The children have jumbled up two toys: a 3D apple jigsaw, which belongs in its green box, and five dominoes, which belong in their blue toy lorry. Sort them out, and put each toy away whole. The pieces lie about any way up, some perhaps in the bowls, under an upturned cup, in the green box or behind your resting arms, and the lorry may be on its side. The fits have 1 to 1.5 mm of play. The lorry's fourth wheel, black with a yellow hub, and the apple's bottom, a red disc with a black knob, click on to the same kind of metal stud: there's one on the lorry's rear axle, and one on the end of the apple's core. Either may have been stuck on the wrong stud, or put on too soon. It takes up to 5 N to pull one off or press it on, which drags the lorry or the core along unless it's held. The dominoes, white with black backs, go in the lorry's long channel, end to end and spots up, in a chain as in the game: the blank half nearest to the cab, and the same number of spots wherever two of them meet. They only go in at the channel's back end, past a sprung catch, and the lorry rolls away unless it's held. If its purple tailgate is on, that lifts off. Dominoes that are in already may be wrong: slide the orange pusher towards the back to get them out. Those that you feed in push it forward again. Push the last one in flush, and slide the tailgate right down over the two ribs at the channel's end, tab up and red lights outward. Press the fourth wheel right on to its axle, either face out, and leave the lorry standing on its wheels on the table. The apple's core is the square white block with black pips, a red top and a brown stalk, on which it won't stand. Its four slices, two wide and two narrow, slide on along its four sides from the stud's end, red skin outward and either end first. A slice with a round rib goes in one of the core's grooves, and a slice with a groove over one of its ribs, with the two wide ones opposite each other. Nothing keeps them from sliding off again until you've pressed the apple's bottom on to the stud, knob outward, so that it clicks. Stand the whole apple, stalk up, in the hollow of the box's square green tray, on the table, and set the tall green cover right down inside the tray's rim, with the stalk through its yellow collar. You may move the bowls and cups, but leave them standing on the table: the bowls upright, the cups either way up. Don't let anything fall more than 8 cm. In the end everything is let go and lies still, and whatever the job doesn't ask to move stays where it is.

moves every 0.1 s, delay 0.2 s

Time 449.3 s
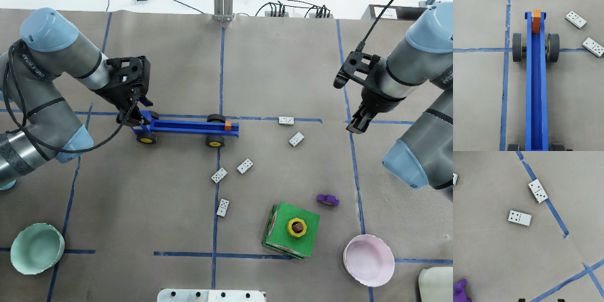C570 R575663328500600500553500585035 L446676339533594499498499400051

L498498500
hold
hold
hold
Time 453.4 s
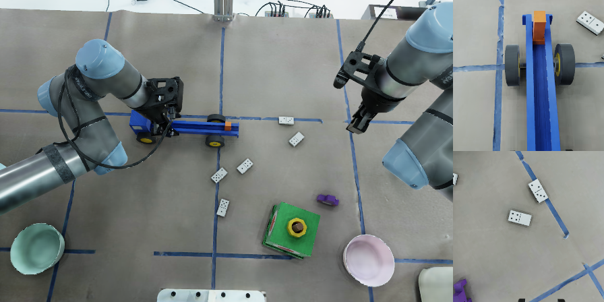C570 R575663328500600500553500585035 L463693339534594500497501400051

L503504499
L503504499
L503505499
L503505499
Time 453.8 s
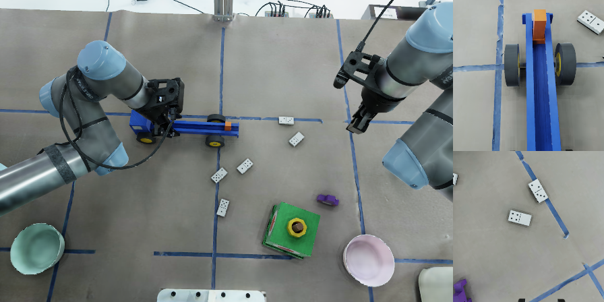C570 R575663328500600500553500585035 L464694339534594500497501400051

L503505499
L503504499
L502503499
L502502499
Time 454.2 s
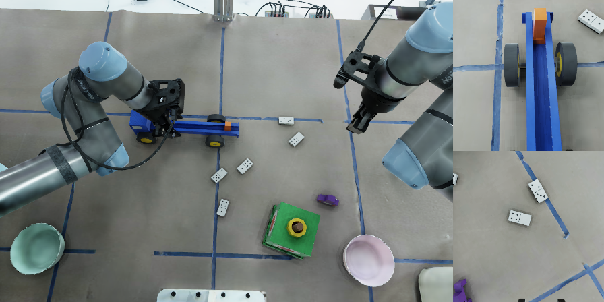C570 R575663328500600500553500585035 L464695339534594500497501400051

L502502499
L501501499500500500460
L501501500500500500460
L500500500500500500460
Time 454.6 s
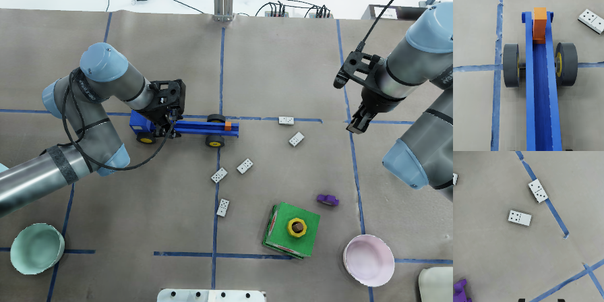C570 R575663328500600500553500585035 L464695339534594500497501400051

hold
L500500500500500500462
L500500500500500500468
L500500500500500500468
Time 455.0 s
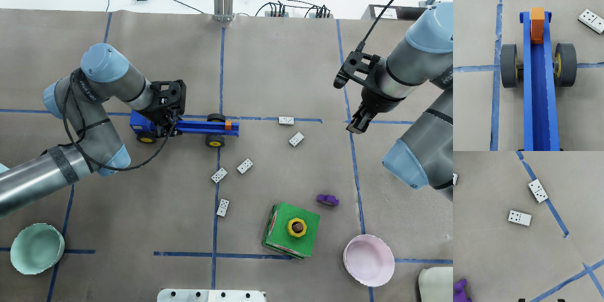C570 R575663328500600500553500585035 L465695339534594500497501400033

L500500500500500500468
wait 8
R500501500
R499502501500502500500
R498503501500505500500
R496505502500510500500
R494507502500514500500
R491509502500518500500
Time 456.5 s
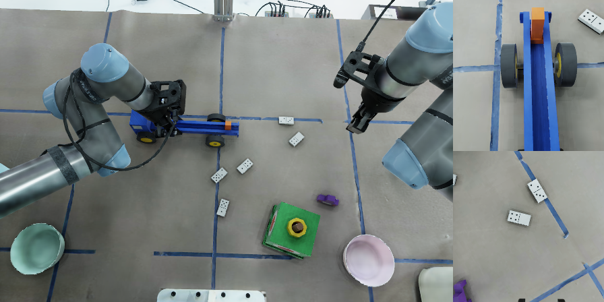C570 R575663328500600500555500584035 L465695339534594500497501400033

R490511503500522500500
R488512503500526500500
R486514503500529500500
R485515503500532500500
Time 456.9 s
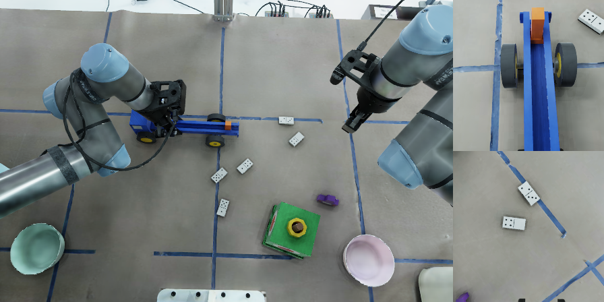C570 R574665328500600500566500575035 L465695339534594500497501400033

R483516503500535500500
R482517503500537500500
R481518503500539500500
R481519503500541500500
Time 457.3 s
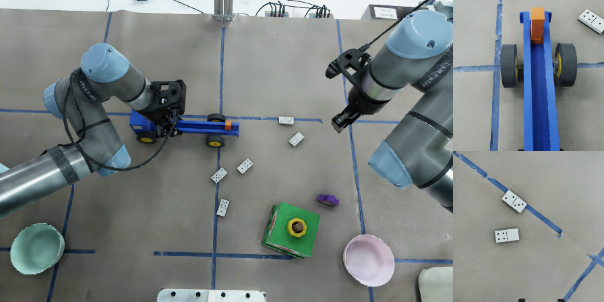C570 R571668329500600500583500556035 L465695339534594500497501400033

R480520503500542500500
R480520503500542500500
R479520502500542500500
R479520502500542500500
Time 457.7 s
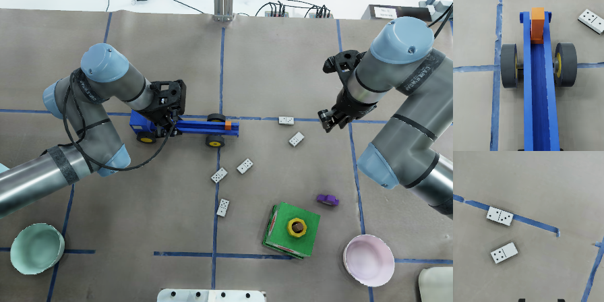C570 R566673330500600500597500525035 L465695339534594500497501400033

R479520501500542500500
R479519501500541500500
R480519501500540500500
R480518501500538500500
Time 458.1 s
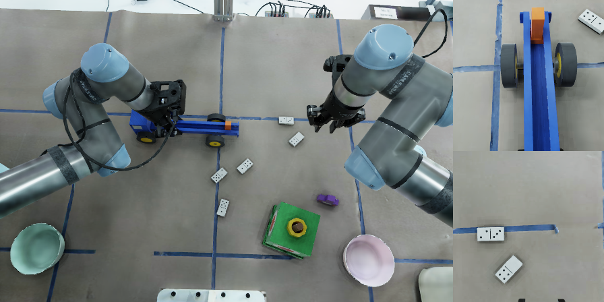C570 R561678331500600500599500490035 L465695339534594500497501400033

R481517500500537500500
R482516500500534500500
R484514500501531500500
R485513500501528500500
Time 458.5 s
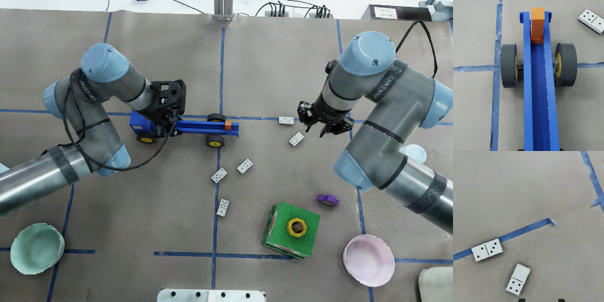C570 R557682331500600499591500458035 L465695339534594500497501400033

R487511500501525500500
R489510499500521500500
R491508499500517500500
R493506499500512500500
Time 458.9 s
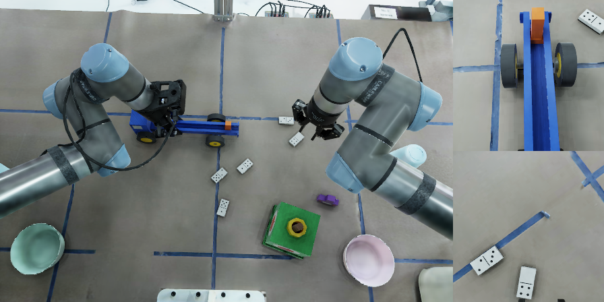C570 R553685331500600500578500437035 L465695339534594500497501400033

R495504500500507500500
R497502500500504500500
R498501500
hold
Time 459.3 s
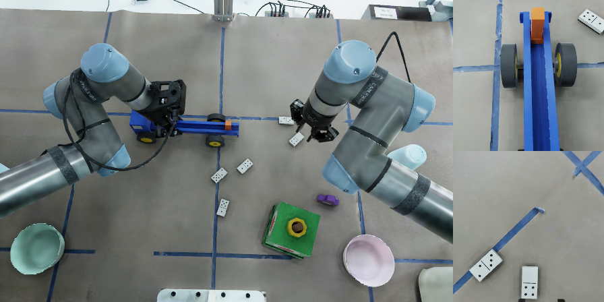C570 R552687331500600500570500429035 L465695339534594500497501400033

hold
hold
hold
hold
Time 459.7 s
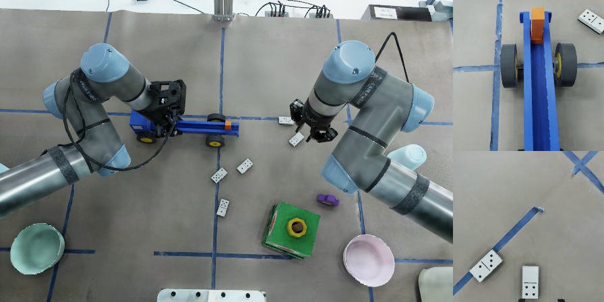C570 R552687331500600500569500428035 L465695339534594500497501400033

hold
R497505500
R495510500
R494514501
R493516501500501500500
R493517501
R494516501
R495514501
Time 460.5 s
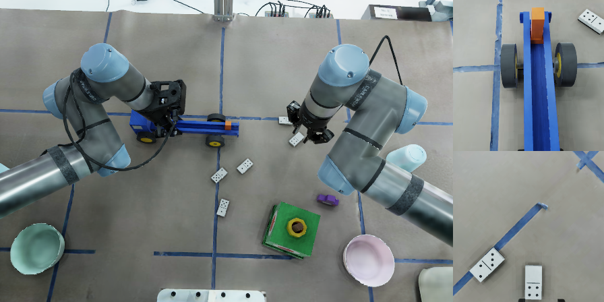C570 R550690331500600500569500428035 L465695339534594500497501400033

R496513500
R497512500
R498511500
R499510500
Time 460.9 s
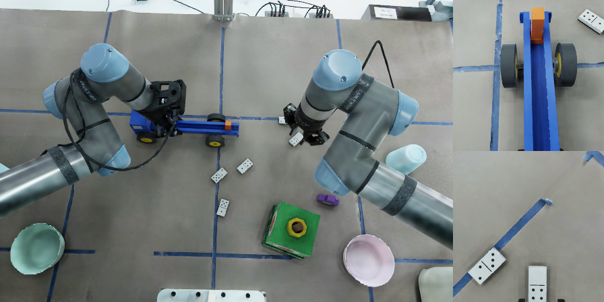C570 R549693331500600500569500428035 L465695339534594500497501400033

R499509500
R499509500
R499508500
R500507500
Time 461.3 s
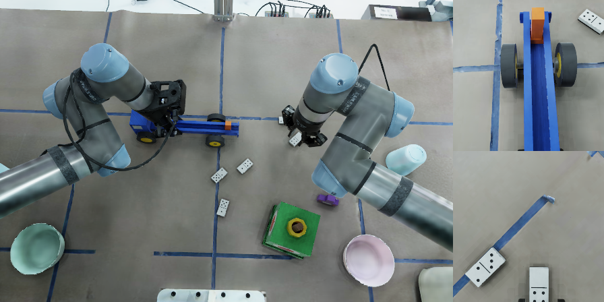C570 R548696331500600500569500428035 L465695339534594500497501400033

R500506500
R500506500
R500505500
R500505500
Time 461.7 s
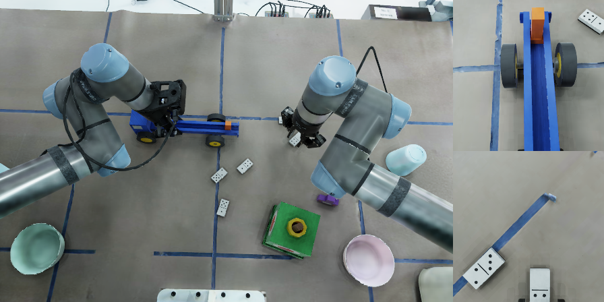C570 R548698331500600500569500428035 L465695339534594500497501400033

R500505500
R500504500
R500504500
R500504500
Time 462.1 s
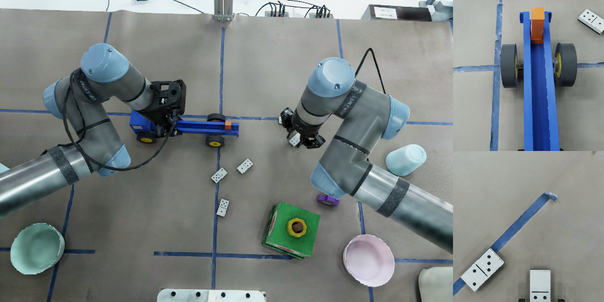C570 R548699331500600500569500428035 L465695339534594500497501400033

R500504501
R500504501
R500504501
R500504500
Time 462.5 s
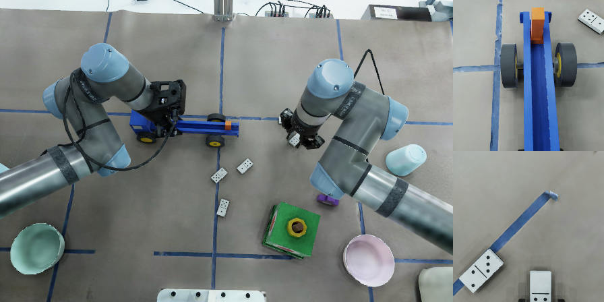C570 R548700331500600500569500428035 L465695339534594500497501400033

R500504500500501500500
R500503500
hold
hold
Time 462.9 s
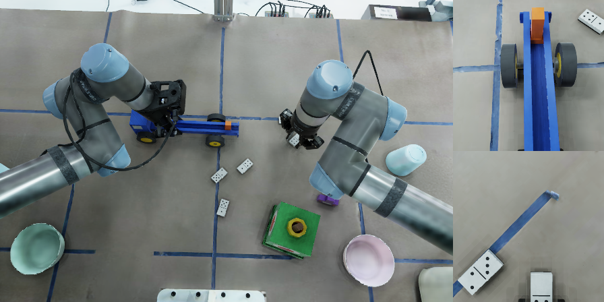C570 R548701332500600500569500427035 L465695339534594500497501400033

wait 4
R500501500
hold
R500502500
R500502500
R500503500
R500503500
R500503500
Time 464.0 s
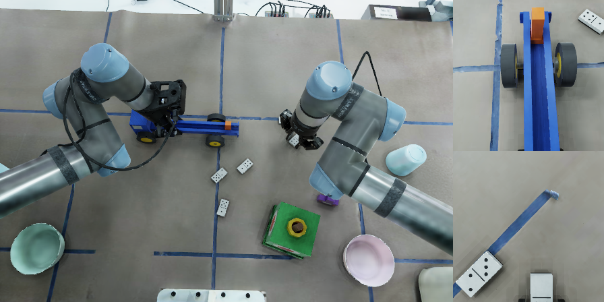C570 R548702332500600500568500427035 L465695339534594500497501400033

R500503500
R500502500
R500502500
R500502500
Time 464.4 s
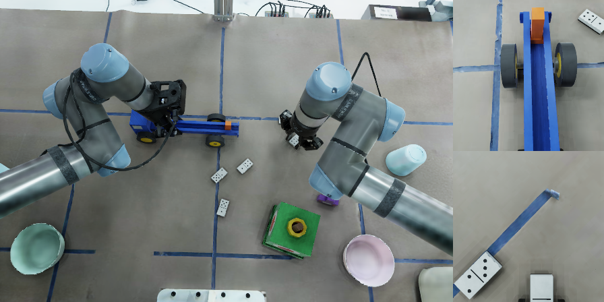C570 R548702332500600500568500427035 L465695339534594500497501400033

R500503500
R500503500
R500503500
R500500500
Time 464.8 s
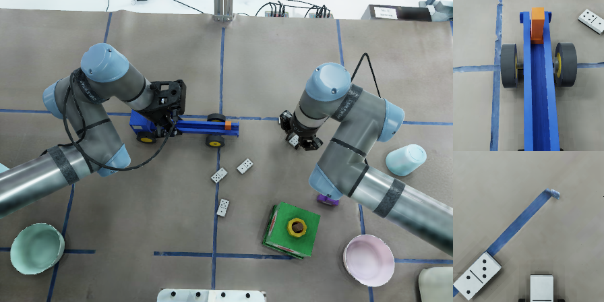C570 R548703332500600500568500427035 L465695339534594500497501400033

R500500500
R500499500
R500498500
hold
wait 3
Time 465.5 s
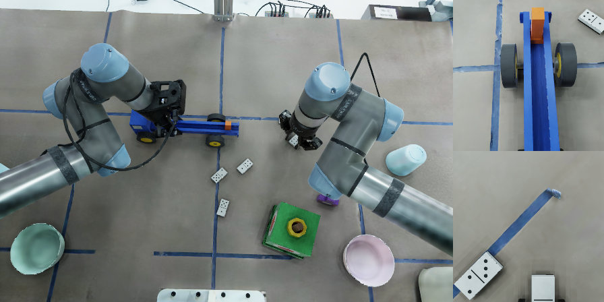C570 R548703332500600500568500427035 L465695339534594500497501400033

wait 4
R501499500
R502499500
R502499499
R502500499
R502501499
hold
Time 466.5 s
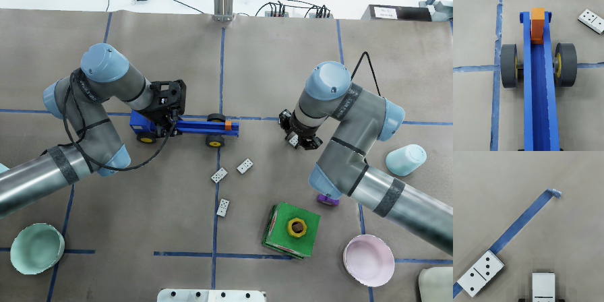C570 R547702332500600500568500427035 L465695339534594500497501400033

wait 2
R501501500500500500466
R500500500500500500466
R500500500500500501466
hold
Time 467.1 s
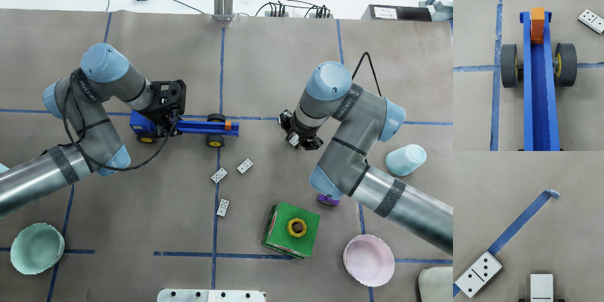C570 R548702332500600500568500427035 L465695339534594500497501400033

R500500500500500500478
R500500500500500500480
R500500500500500500480
R500500500500500500480
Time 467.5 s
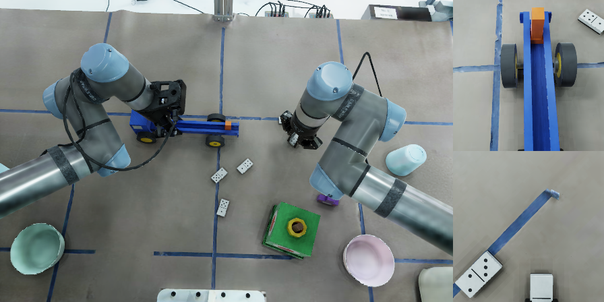C570 R548702332500600500568500427021 L465695339534594500497501400033

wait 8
R500483500
R500465500
R500466500
R500472500
R500483500
R500491500
R500495500
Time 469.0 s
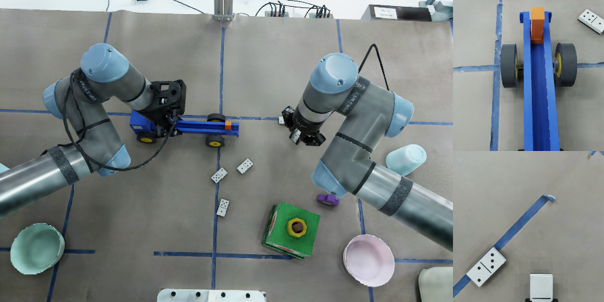C570 R548695332500600500568500427021 L465695339534594500497501400033

R500497500
hold
hold
hold
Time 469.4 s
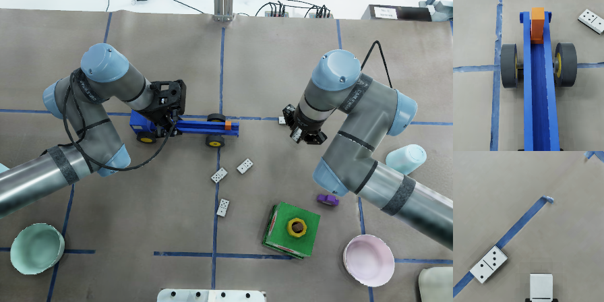C570 R548693331500600500568500427021 L465695339534594500497501400033

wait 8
R498500500500497500490
R497500500500495500490
R496501501500491500490
R494500501500487500490
R492500502500483500490
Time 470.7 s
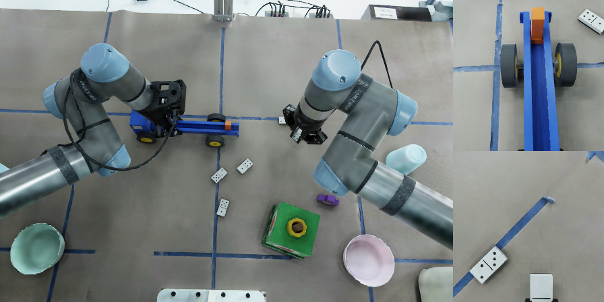C570 R548693332500600500569500428021 L465695339534594500497501400033

R491500502500479500490
R489500502500475500490
R488500502500472500490
R487500503500469500490
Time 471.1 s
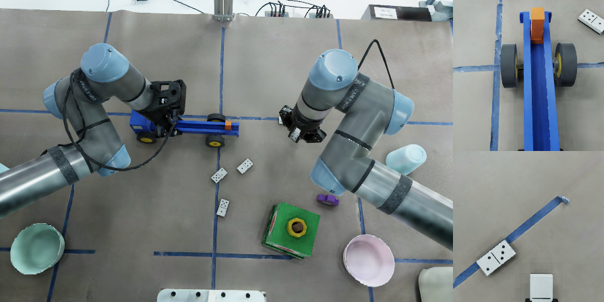C570 R547693332500600500578500438021 L465695339534594500497501400033

R486500503500466500490
R485500503500463500490
R484500503500461499490
R483500503500459499490
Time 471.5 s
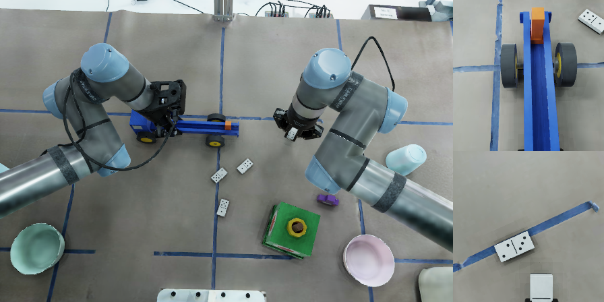C570 R544694333500600500591500459021 L465695339534594500497501400033

R482500504500457499490
R481500504500456500490
R481500504500455500490
R480499504500454500490
